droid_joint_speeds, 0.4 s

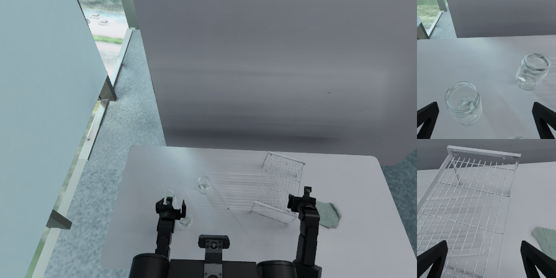R joints 2 28 -22 -109 -34 5 65, 409 -418 252, 79 -2 -62, -6 -100 -4, 77. L joints -12 -4 -2 119 3 0 -42, 382 201 205, 90 -5 -43, -6 -100 -1, 99. Camera -83 21 1432, 57 1 -82, 4 -100 1

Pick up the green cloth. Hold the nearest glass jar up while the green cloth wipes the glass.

[0.02, 0.23, -0.16, 0.22, -0.22, 0.12, 0.10, 0.34, -0.11, 0.00, -0.04, 0.05, -0.03, -0.01, -0.01, 0.01]
